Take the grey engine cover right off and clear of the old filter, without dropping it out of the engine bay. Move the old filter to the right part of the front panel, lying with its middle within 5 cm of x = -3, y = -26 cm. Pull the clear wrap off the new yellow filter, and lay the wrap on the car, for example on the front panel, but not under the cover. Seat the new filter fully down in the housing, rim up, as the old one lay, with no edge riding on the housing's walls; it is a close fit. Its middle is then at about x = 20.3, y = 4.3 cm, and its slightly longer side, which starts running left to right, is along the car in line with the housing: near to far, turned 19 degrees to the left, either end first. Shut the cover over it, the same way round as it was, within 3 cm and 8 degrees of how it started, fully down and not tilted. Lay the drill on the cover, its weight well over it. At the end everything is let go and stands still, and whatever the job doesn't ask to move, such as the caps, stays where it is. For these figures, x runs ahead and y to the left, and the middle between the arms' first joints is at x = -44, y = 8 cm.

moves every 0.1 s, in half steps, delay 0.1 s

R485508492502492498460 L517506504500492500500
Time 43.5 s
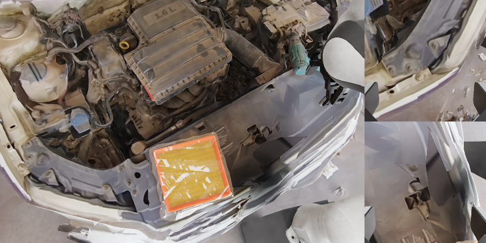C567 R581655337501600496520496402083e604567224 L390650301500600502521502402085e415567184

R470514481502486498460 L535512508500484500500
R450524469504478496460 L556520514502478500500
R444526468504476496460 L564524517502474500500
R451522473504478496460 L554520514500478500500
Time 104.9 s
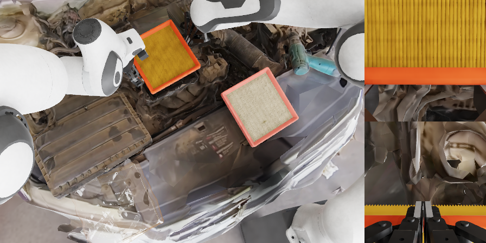C567 R502697411467594505550522416002e582589320 L455706385516593533550521416085e422583275

R478530484 L517526506
R474522481 L514518500
R473514473 L511506493
R475504471 L513494490
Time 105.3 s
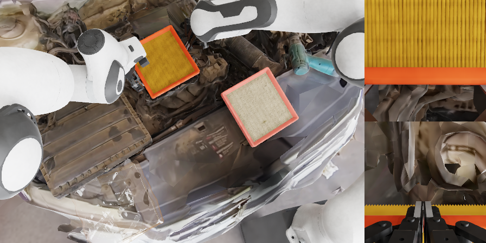C567 R501702409467594505550522416002e582590320 L454711383515593533551522417085e423585276

R477500472 L515492490
R478508480493500505499 L516496498496502500500
R478518484487498506499 L516502502492500501500
R477530491481496506499 L517506506486500502500
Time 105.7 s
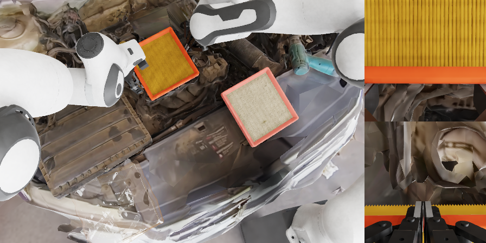C567 R501704409466594504549521415002e582591321 L454711382515594531551520416085e423585276

R475532491481496506499 L515510508486498504500
R475520489487496506499 L513506507490500503500
R474512487491498505499 L513504509494500503500
R474510487491498505499 L513506509496500500500
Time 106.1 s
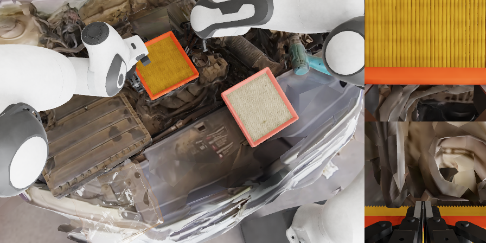C567 R501709410465593495550514414002e582597326 L455713383513596523551514415085e424587278

R475512489491498507499 L513508509496500500500
R500500500500500500499 L500500500
R500500500 L500500500
R504490500 L506496501
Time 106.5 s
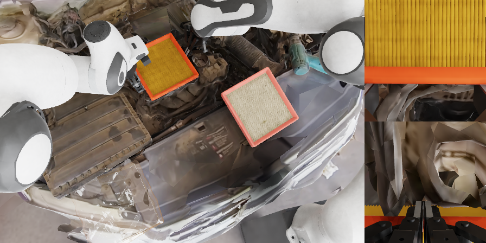C567 R502711411465594495550514414002e582599327 L455714383512597522551513415085e424588279

R498494496 L504502500
R496498498 L504498502
R496498498 L504496502
R496496500 L504496502
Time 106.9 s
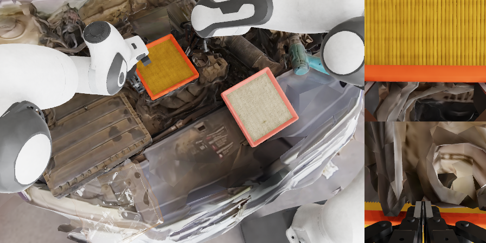C567 R502710411465594495550514414002e582598326 L455715383512597522551513415085e424588279

R496496500 L504496502
R496496498 L502496502
R498498498
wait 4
R498502498 L500504500
R498504498 L500506500
R496506498502500502499 L500510500502500502500
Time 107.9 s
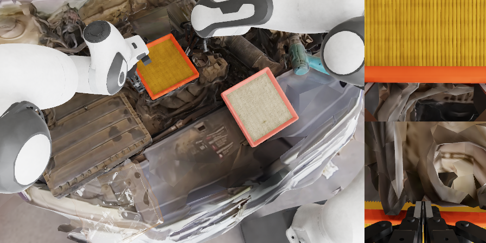C567 R502711410465594495550514414002e582598326 L455715383512597522551513415085e424588279

R496508500 L500510500
R496508498 L500510500
R496506498502500502499 L500508500502498500500
R496502500 L500506500
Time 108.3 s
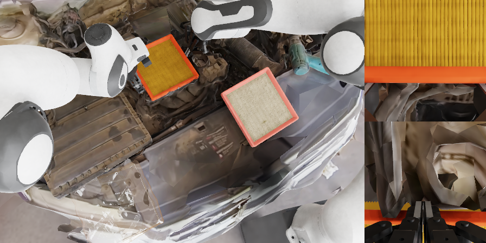C567 R502712410464593496549515414002e582598326 L455716383512597523551514415085e425588279

L500506500
L500504500
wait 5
R502500500 L498504498
R504500502 L494504497
R511496505 L487502491
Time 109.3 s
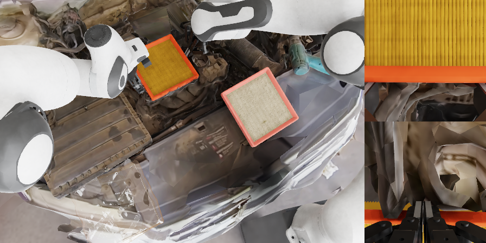C567 R502712410464593497549516414002e582597326 L454716383512596524551515415085e424588279

R517492510 L481500488
R517474508 L483480490
R513460507 L489462493
R506432497 L489432489
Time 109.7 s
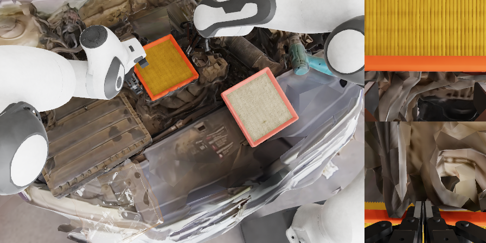C567 R503705412463593497549517415002e583594324 L453710382512596525551515415085e423583275

R503416494 L482418484
R496434484498500496499 L464434466
R489464475 L452464451496500500500
R481488472498498496499 L445484444494500501500
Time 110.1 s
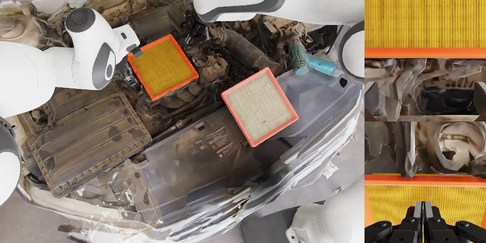C567 R501693408464593495550515415002e583588319 L448699377512597523551514415085e420576267

R481490472500498496499 L448484448
R481486472499500494499 L450484445496498498500
R478494468497500494499 L447494440
R488500481 L461498460
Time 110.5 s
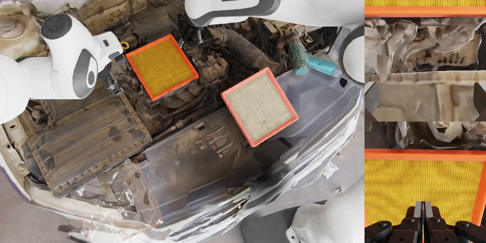C567 R494691401466594494551513415002e581586317 L438696366512597521552512415085e416570259

R490498485 L463494462498498500500
R490496479499500494499 L461494454
R476494466499500494499 L443494438494498499500
R483496478 L457492459
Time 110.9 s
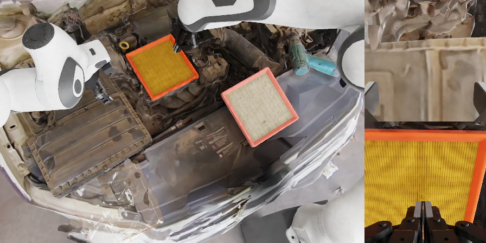C567 R489689395468594492552511415002e579585315 L430694358512597520553511416085e413567253

R490498485500500496499 L465496462
R490502483 L463498456496500500500
R475500471497498494499 L445496438
R482498480 L457492457
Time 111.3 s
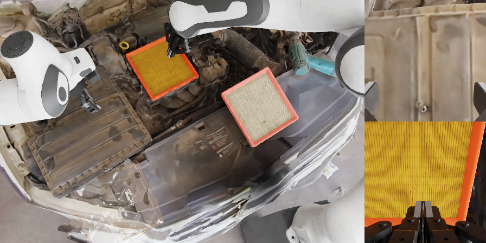C567 R483689389469595491553509416002e576584313 L420692348512598518553509415085e411563245

R490500483 L465496460498498498500
R488500483500502496499 L462502452496498496500
R476502468499500494499 L445498438
R481500478 L459494456498500498500
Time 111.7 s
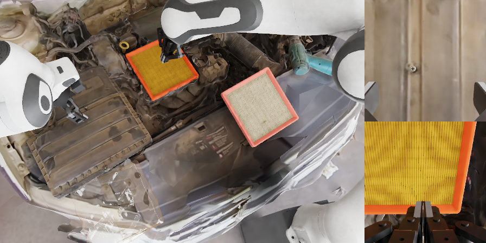C567 R479688384471595490553507416002e574583312 L413691340513598517554507416085e409561238

R490502485 L467498459496498500500
R490506485500500496499 L461504454
R475506471499500494499 L443502438494498501500
R480504480 L459498454
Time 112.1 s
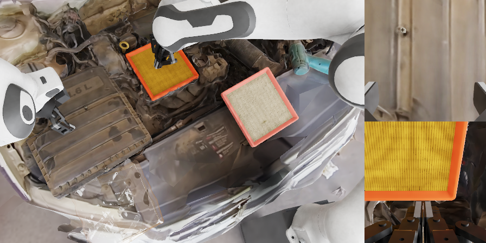C567 R474689378473596489554506416002e572583311 L405691331513598515554506416085e407560231

R486504487500500496499 L467498459
R488508487498500496499 L463504456496500498500
R475508473497498494499 L444504436e501498456
R478506480 L459500454e504498465
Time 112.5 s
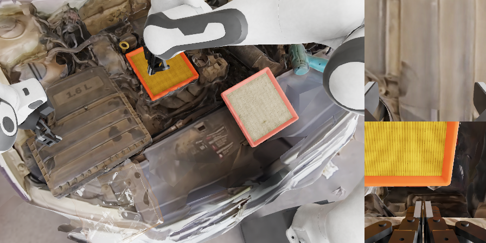C567 R469689372475596487555503417002e569583310 L397691322514598513554503416085e405559223

R485506488 L467500459498498500500
R486508487500500496499 L469504453496498498500
R475510475 L449504441
R478508480 L461500454
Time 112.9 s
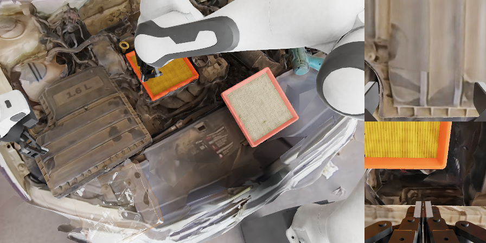C567 R463690366476596486556502417002e566584309 L388690313514598512555502417085e405559216

R489506493502502496499 L474502465496500500500
R496508498 L479504470
R489508493500500496499 L472502467
R489506493 L477502470
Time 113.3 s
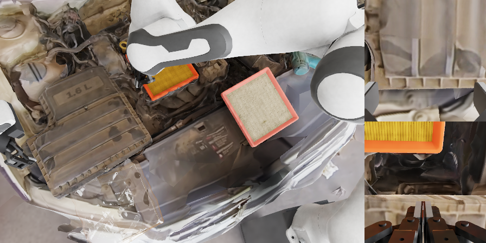C567 R460691363477596486555501417002e564585308 L384691308513599510555501417085e405559212

R496504500 L485502476498500498500
R500504504 L488504481
R500504502502500496499 L488502483
R498506502 L488502483
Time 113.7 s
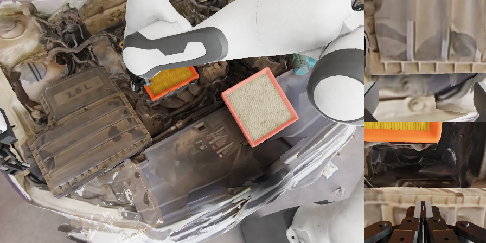C567 R458691361478596485556500417002e563585308 L381691305514599510555501417085e405560209

R498506502 L488502483
R498506502 L488502483
R503504506 L492502487498498498500
R505502507 L497502490
